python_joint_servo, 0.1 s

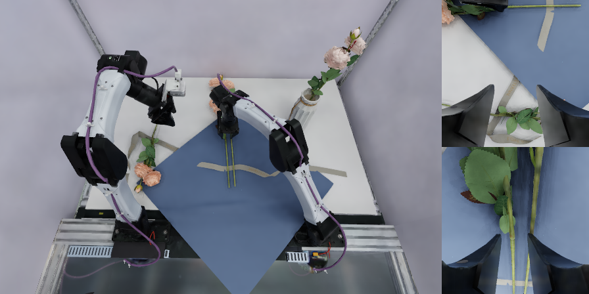R joints 37 141 126 -61 5 33, 399 10 28, 24 8 -97, 7 -100 -7, 33. L joints -4 106 112 -90 45 80, 341 194 235, 3 -71 -71, -100 -7 2, 51. Camera -114 15 842, 49 2 -87, 3 -100 -1
right.servo_j([0.647, 2.468, 2.200, -1.058, 0.081, 0.583])
right.gripper.move(0.033)
left.servo_j([-0.062, 1.853, 1.952, -1.568, 0.785, 1.404])
left.gripper.move(0.051)

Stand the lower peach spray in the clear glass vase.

right.servo_j([0.645, 2.498, 2.213, -1.047, 0.062, 0.577])
right.gripper.move(0.032)
left.gripper.move(0.050)
